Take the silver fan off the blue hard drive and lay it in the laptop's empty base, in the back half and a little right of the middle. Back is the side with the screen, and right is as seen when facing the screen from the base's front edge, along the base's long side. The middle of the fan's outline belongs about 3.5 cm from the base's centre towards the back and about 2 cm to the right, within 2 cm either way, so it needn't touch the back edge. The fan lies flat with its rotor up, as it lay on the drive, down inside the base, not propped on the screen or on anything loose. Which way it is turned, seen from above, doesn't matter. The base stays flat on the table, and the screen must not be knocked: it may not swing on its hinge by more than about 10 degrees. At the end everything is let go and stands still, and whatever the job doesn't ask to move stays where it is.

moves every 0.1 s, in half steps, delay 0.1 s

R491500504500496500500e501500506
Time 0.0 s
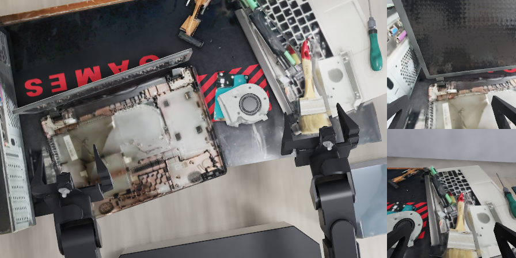C586 R563849284484536592598498518099e594847168 L446848262480535591598502521099e460847142

R465502512500486498500e506498521
R432502526503472496500e511496549
R396504538503456492500e518492579
R383508540502446488500e527486600
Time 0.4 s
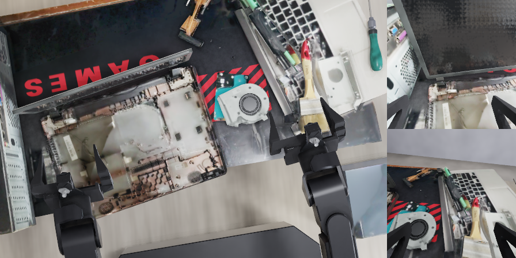C586 R549849287467535588593495537099e596846176 L446848262480535591598502521099e460847142

R374516534501438486500e530476615
R380526525500432480500e530466623
R398538512498430475500e532454628
R428546505495434473500e536440628
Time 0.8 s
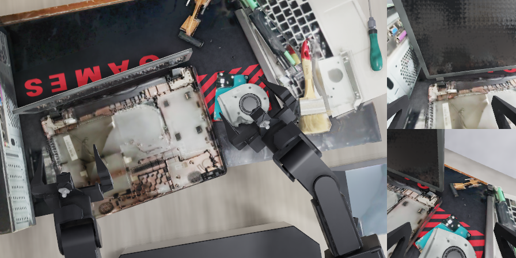C586 R522851290433540562562485577099e601840198 L446848262480535591598502521099e460847142

R462556499492436468500e536428624
R500556502490442466500e535418618
R535552506486450465500e536412606
R567546510484458463500e534408594
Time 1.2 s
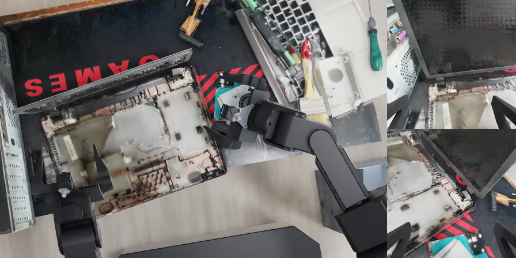C586 R517859287422558524516482597099e607826221 L446848262480535591598502521099e460847142

R589536516484466467500e532408579
R600522518483474470500e531414565
R604512521483484472500e527422552
R594504519486490477500e524434537
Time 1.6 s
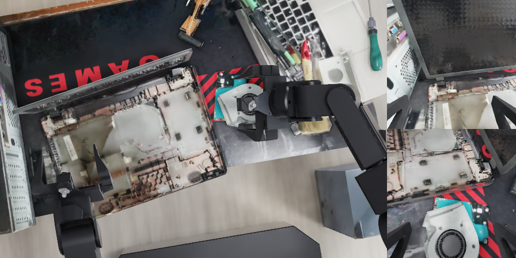C586 R530863288432573501492491599099e611811234 L446848262480535591598502521099e460847142

R575500514491494484500e518450526
R549500511494498491500e512470512
R526502505e507486505
R511504506
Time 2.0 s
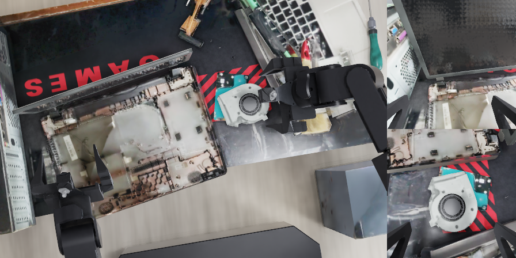C586 R542862289439579493485498599099e614803239 L446848262480535591598502521099e460847142

R508502503
R508500503
R507500505
R507500505
R508500503
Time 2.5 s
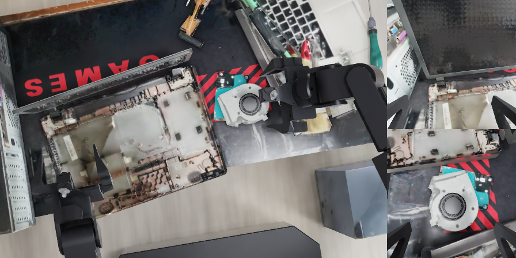C586 R542863289439579493485498599099e614802239 L446848262480535591598502521099e460847142

R506500503
R504500501
hold
hold
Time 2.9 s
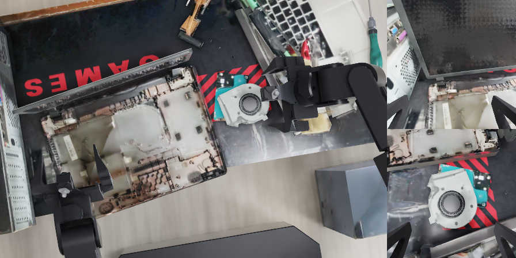C586 R543863290439579493486498599099e614802239 L446848262480535591598502521099e460847142

R490512498
R482522499
R477528494500500500500
R474520489
R470518486
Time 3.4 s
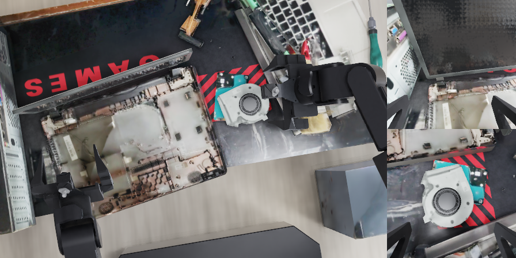C586 R543865291439579496489497599099e613802240 L446848262480535591598502521099e460847142

R474522485
R476526486
R475526483e482504507
R475526483e483504505
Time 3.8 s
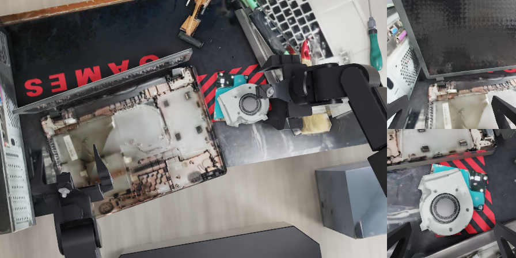C586 R540867292439579496489496599099e612803240 L446848262480535591598502521099e460847142

R479522484496496501500
R479510492
R481510491
R483506493
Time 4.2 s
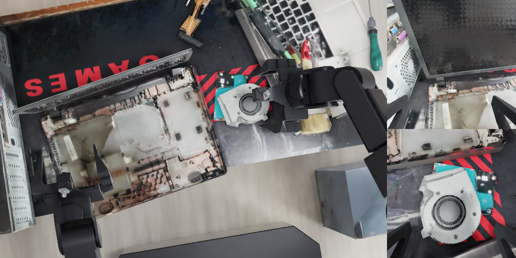C586 R539870290439579494488498599099e610803241 L446848262480535591598502521099e460847142

R483504491
R483506491
R481504491
R485504493
R492502497
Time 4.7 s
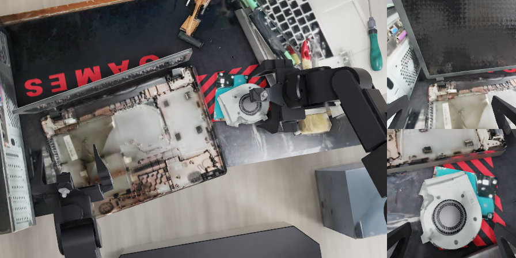C586 R537870290438578494487498599099e610803241 L446848262480535591598502521099e460847142

hold
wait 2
R498506498
R495512495
R493512495
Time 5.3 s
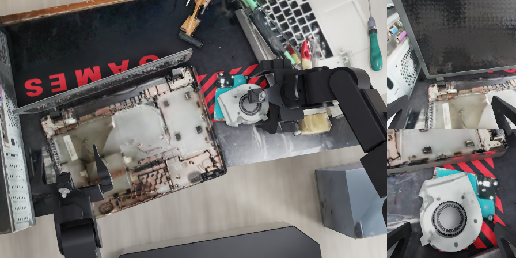C586 R537870290438579494487497599099e609804241 L446848262480535591598502521099e460847142

R494516491
R496520491
R496522491
R497518491
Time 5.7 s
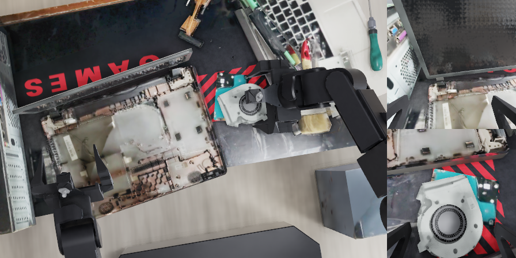C586 R536872290438579494487497599099e608804241 L446848262480535591598502521099e460847142

R499512492
R503508494
R503508494
R503508494
R503508494
R503508496
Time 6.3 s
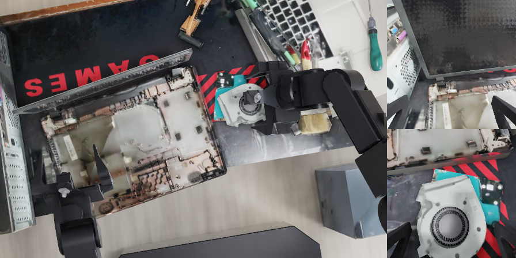C586 R535873289438578494487498599099e607805241 L446848262480535591598502521099e460847142

R502504498
hold
hold
hold
R498500500500500500460
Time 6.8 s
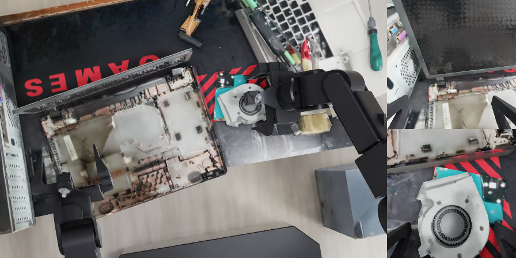C586 R536873289438579494487498599099e607805241 L446848262480535591598502521099e460847142

R498500500500500500460
R498500500500500500460
R498500500500500500460
R498500500500500500460
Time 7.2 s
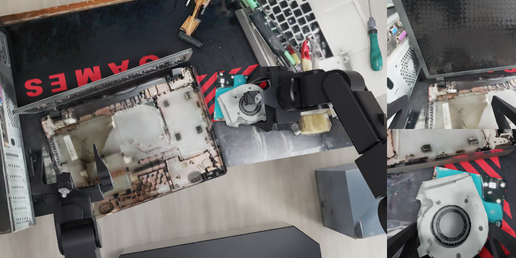C586 R536873289438579494487498599083e607805241 L446848262480535591598502521099e460847142

R498500500500500500460
R502482500506496501490
R504462501509492504490
R509446497513490506490
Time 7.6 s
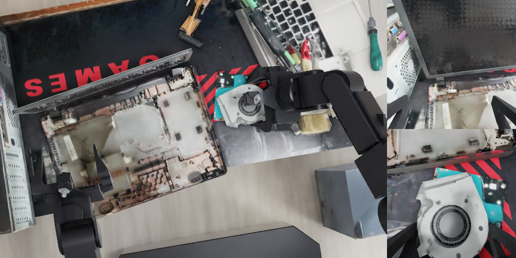C586 R534872288438578493486497599083e608805241 L446848262480535591598502521099e460847142

R526442501517492505490
R529456499513494504490
R518472493508496503490
R510484492504496503490
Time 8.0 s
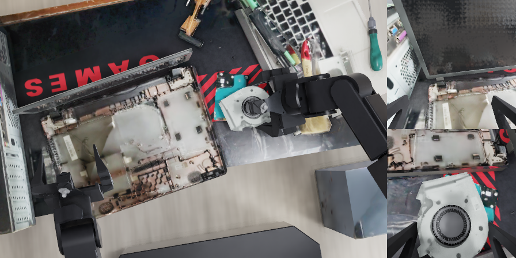C586 R536865286436577495479489597083e614803239 L446848262480535591598502521099e460847142

R514486490
R521484496504498501490
R521484496
R516484501
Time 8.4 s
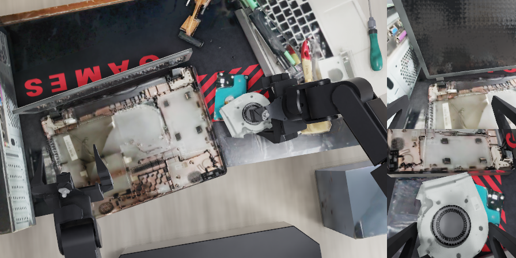C586 R537865283437577494476488596083e616803237 L446848262480535591598502521099e460847142

R511486504
R511488508
R513488508
R511488508
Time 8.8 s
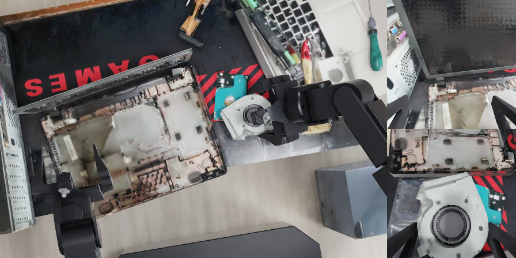C586 R537864283436577494476488596083e617803237 L446848262480535591598502521099e460847142

R511492508
R506496503
R502496502
R502496502
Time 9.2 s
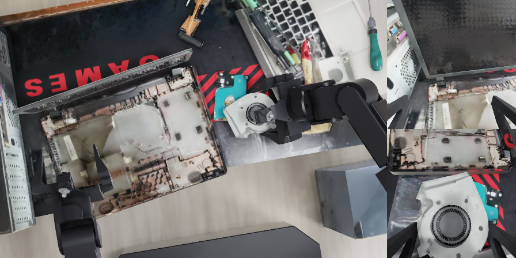C586 R539863283436577495477487597083e617803237 L446848262480535591598502521099e460847142

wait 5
R472498499500502500490
R446496494498506500490
R423496490498508502490
R398500477495504503490
R401504474493504503490
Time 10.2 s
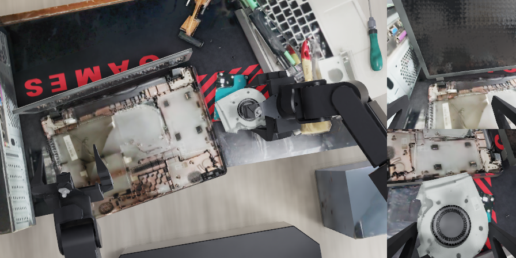C586 R529862284438578499484489598083e613806237 L446848262480535591598502521099e460847142

R408502481495506503490
R412502482496508501490
R410504480494506501490
R405504477493504503490
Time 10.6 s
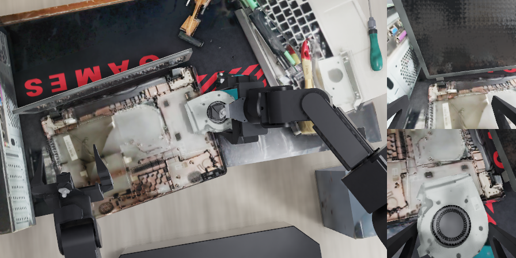C586 R515862283438579502491491599083e604811238 L446848262480535591598502521099e460847142

R406506479493506503490
R412512480494508501490
R416518479492508501490
R414520478492508501490
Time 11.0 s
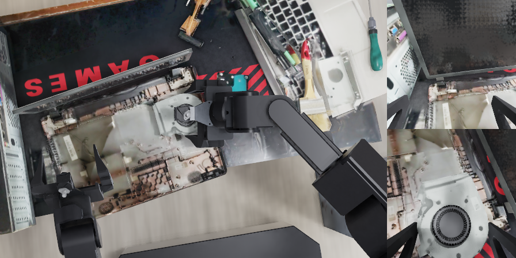C586 R501862282438578504497492600083e594814239 L446848262480535591598502521099e460847142

R414520480492508499490
R445518480494502499490
R457526482496500499490
R463536489
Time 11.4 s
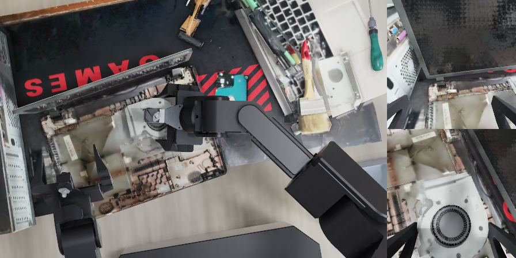C586 R488863280437577505502495600083e583817239 L446848262480535591598502521099e460847142

R460542487497502495490
R453532479
R459524480498498500490
R472524487
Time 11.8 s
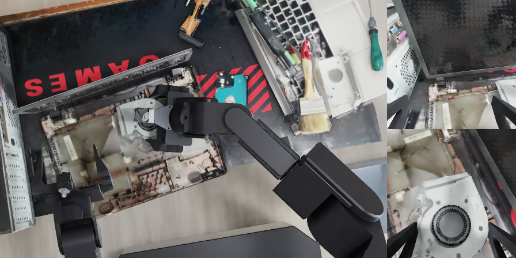C586 R482868280437578506504496600083e578817239 L446848262480535591598502521099e460847142

R480518488
R484518487
R484520489
R486524489
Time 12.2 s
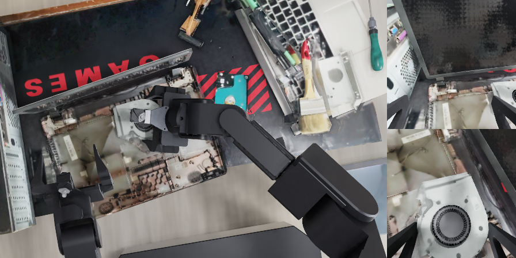C586 R482870280437578506505496600083e577818239 L446848262480535591598502521099e460847142

R486524487
R486520487
R486514487
R484510487
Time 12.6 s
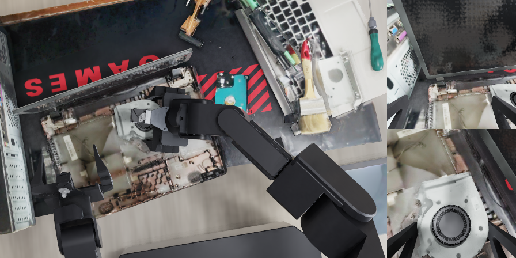C586 R482873280438578506505497600083e576818239 L446848262480535591598502521099e460847142

R484508487
R484508487
R486506487
R486506487
R488504490
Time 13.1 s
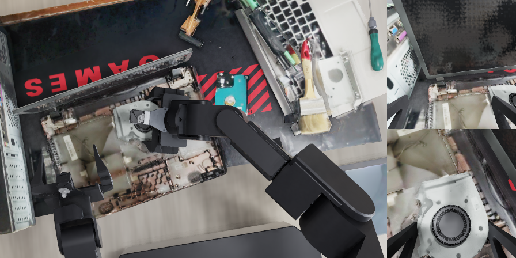C586 R480873279438578505504497600083e575818239 L446848262480535591598502521099e460847142

R495504495
hold
hold
hold
R500500500498502500518
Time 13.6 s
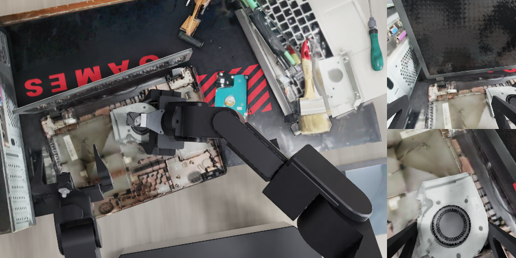C586 R480873278438578505504497600083e574818239 L446848262480535591598502521099e460847142

R500500500498502500518
R498500500500500500517
hold
hold
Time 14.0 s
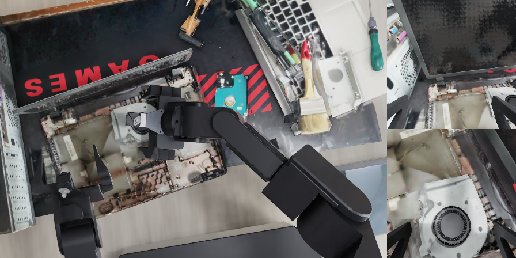C586 R479873278438578505504497600099e574818239 L446848262480535591598502521099e460847142

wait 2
R502478500503498505500
R502456500508496510500
R514432502516494513500
R533424508518494515500
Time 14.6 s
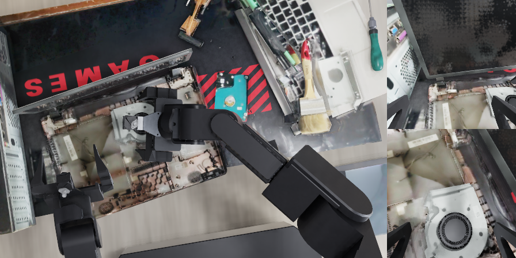C586 R478867277434575506500492600099e576818238 L446848262480535591598502521099e460847142

R547446511514498511500
R542470504509500506500
R533482496506500503500
R529486499506500503500
